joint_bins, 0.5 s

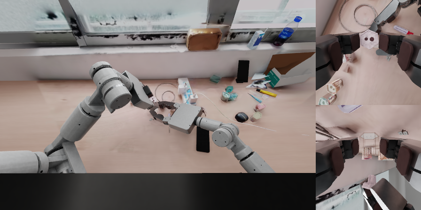R joints 98 -91 56 86 37 -36 -39, 535 15 20, 51 74 -45, -82 58 3, 55. L joints -107 -105 145 -107 2 102 8, 538 25 110, 37 -31 -88, -87 -44 -21, 42. Torso joints 351. Base. Head 0 58. Camera 65 -1 822, 53 0 -85, 0 -100 0

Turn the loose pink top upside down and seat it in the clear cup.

128 128 128 128 128 128 128 137 125 133 135 131 123 122 85 104 128 128 128 128 128 128
